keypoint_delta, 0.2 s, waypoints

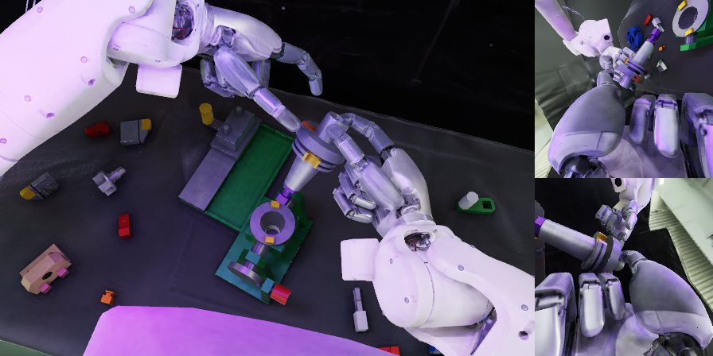R 84 491 278, -76 -22 61, -27 -75 -60, 27, tips -44 -77 198, -43 -114 200, -21 -75 99, -2 -79 92, 15 -87 82. L 31 485 300, 50 61 -62, 33 53 78, 89, tips -61 49 199, -63 153 198, -20 75 102, 0 77 96, 19 83 84. Camera 796, 0 92 40, 100 0 0

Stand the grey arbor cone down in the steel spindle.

R500500500493480484507520516t500500500i500501500l500500500 L504501509493503487497481490t500500500i500499500m500500500r500500500
